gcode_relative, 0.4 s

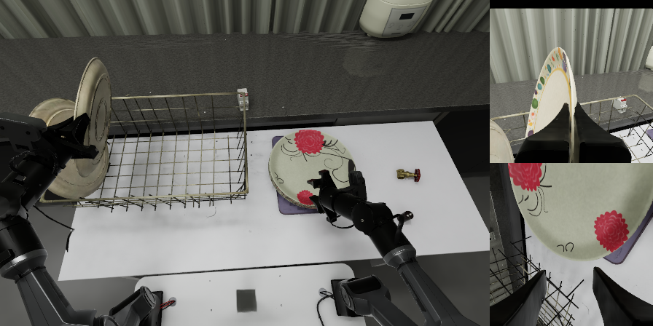R 272 -210 168, 60 27 -76, -74 -17 -65, 46. L 351 326 440, 95 -26 -16, -27 -96 -1, 3. Camera 4 5 865, 47 -3 -88, -6 -100 0

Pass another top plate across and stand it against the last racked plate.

T1 G91 G1 X-13.1 Y-24.2 Z-32.7 A-2.8 B1.6 C-5.3 S46.4
T2 G91 G1 X9.2 Y42.3 Z-24.0 A-7.3 B4.8 C5.6 S0.0
